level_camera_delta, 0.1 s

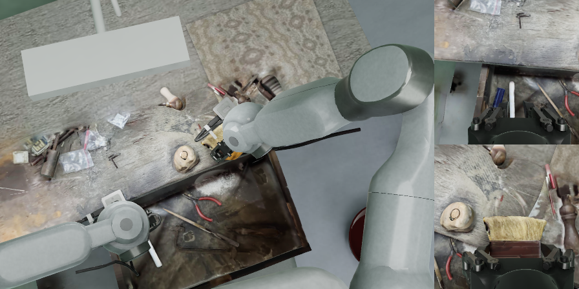R 34 1294 345, -10 98 15, 72 -4 69, 88. L -185 1257 138, -9 99 15, 88 0 48, 28. Camera 1330, 0 97 25, 100 0 0

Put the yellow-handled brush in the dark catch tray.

R499498502501500500459 L500500500500500500501
